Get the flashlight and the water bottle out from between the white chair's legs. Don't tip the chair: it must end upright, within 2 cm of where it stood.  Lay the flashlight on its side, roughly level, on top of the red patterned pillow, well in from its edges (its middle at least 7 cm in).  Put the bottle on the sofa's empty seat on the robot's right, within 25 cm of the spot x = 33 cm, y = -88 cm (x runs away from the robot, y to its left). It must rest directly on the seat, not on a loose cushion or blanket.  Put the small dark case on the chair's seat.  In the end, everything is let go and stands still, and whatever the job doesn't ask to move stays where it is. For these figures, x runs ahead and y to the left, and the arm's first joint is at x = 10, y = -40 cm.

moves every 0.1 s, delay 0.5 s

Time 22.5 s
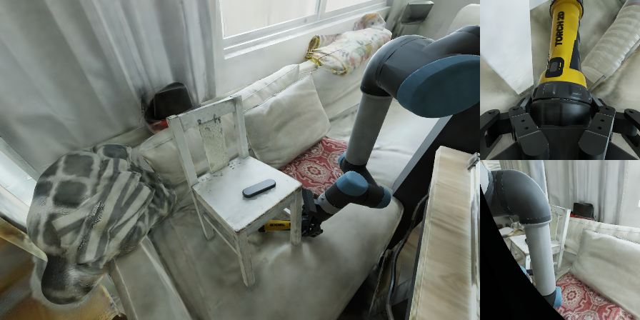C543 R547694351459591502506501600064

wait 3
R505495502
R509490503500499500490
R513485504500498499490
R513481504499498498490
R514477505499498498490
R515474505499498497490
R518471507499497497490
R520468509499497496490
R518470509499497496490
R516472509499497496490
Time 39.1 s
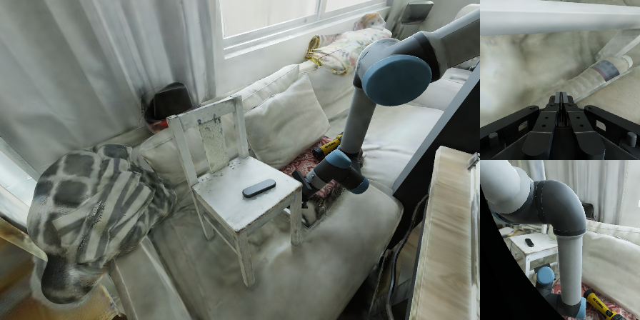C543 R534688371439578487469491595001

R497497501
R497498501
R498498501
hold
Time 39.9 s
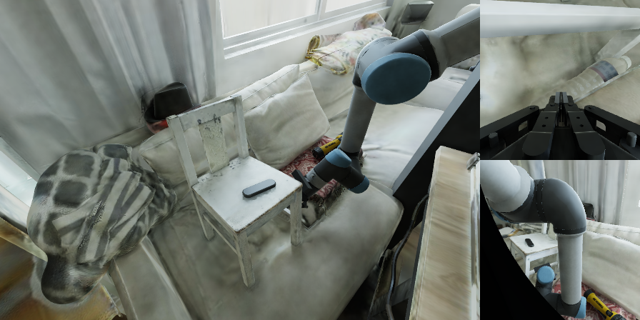C543 R534688371439578487469492595001

R501502498
R501503498
R499504495499499500499
R497504492
R496505489
R495505487498498500499
R494506487498498500499
R493507487497498500499
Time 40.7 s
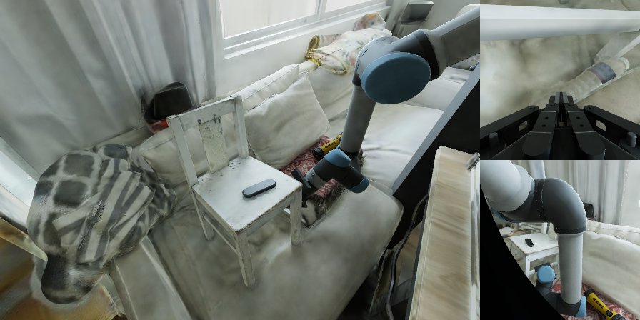C543 R533687372439578487469491595001

R493507487497498500499
R493508487497498500499
R493508487497498500499
R493508487
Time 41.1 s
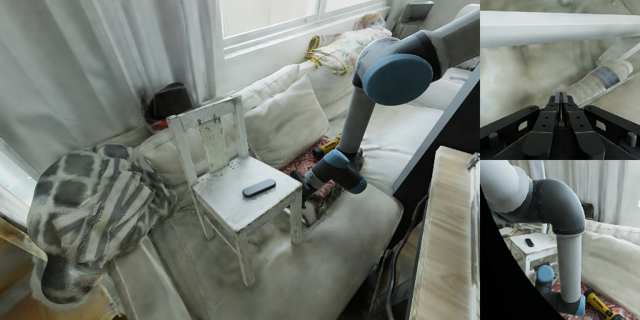C543 R531687370438577486469492595001

R493509487
R493509488498498499499
R496509490
R496509491
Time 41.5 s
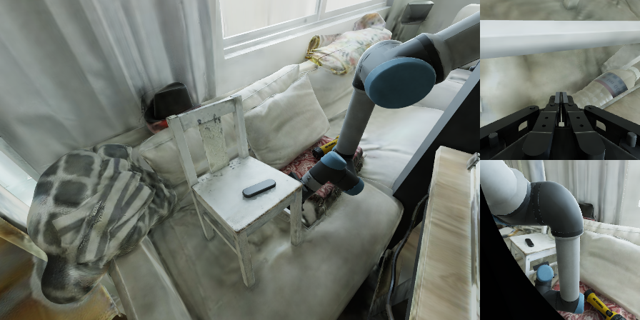C543 R529688368438577484467493594001

R497509492498499500499
R497509492
R497510492
R498510493498499500499
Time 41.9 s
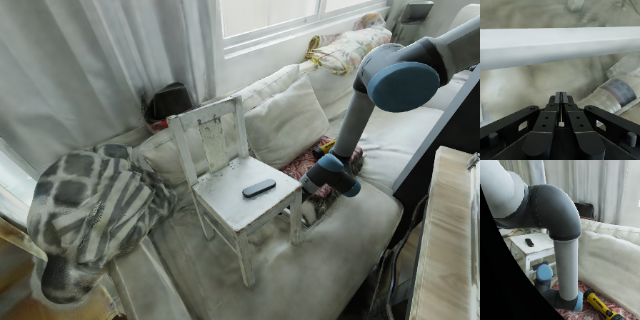C543 R526689365438576482466495594001

R498510493
R499509493
R499509494
R499509494498499499499
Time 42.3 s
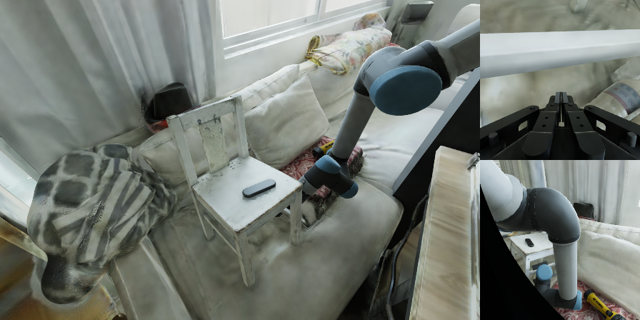C543 R524691364438576481465495594001

R500509495
R500508495
R501508495
R501508495
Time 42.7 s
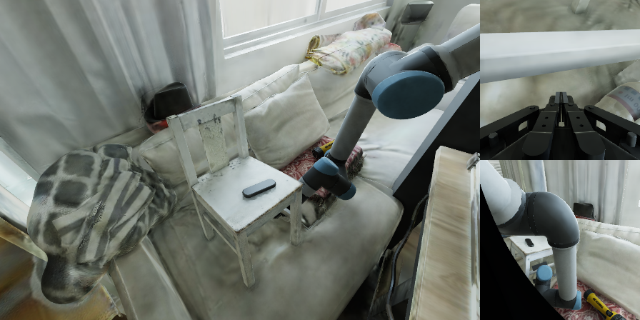C543 R523692363438575480465496594001

R502508496
R502508496
R502508496499499499499
R501508496
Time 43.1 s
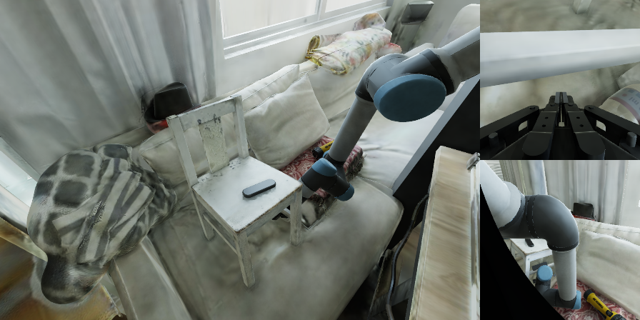C543 R521693362438575478464497593001

R501508496
R501508496
R501508496499499500499
R501508496
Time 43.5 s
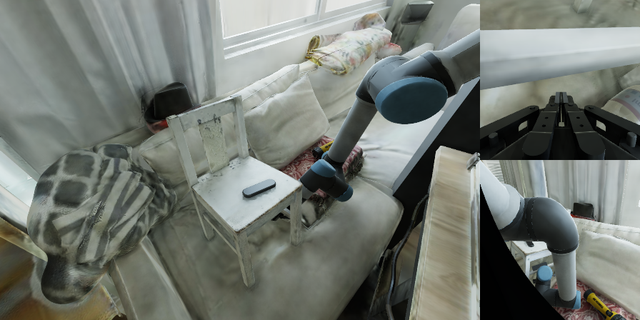C543 R521694362438575478464497593001

R502507496
R503507496
R504507497
R504507497
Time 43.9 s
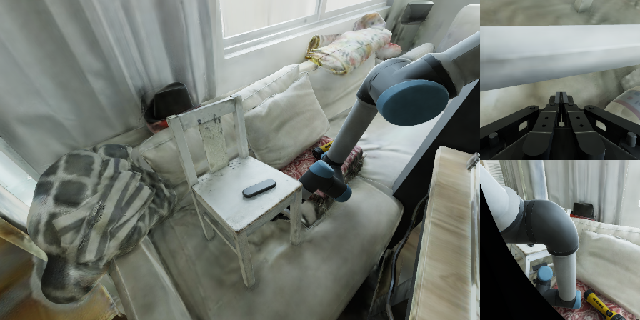C543 R520695361438575477464498593001

R500500500
R500500500
hold
hold
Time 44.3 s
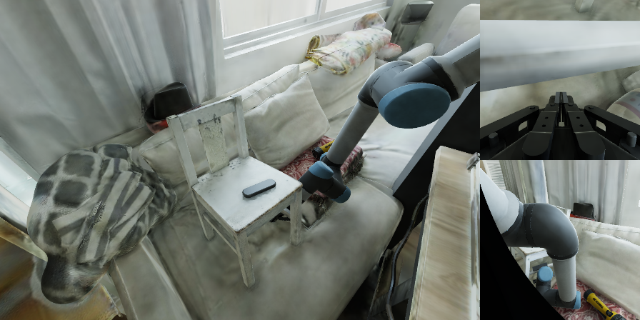C543 R519696361438575477463498593001

hold
hold
hold
hold
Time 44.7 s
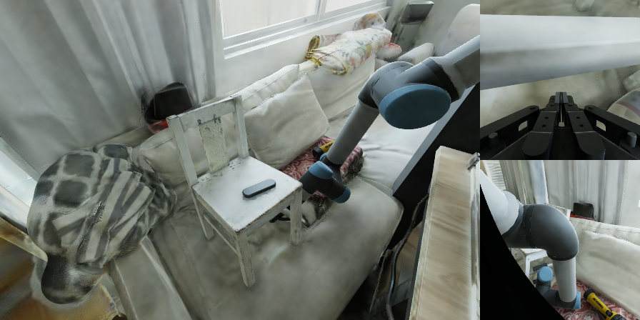C543 R519697361438575477463498593001

R505494502501500499499
R509488504502501497499
R515482508504501496499
R519478512505501494499
R522477514505501493499
R524477516506501493499
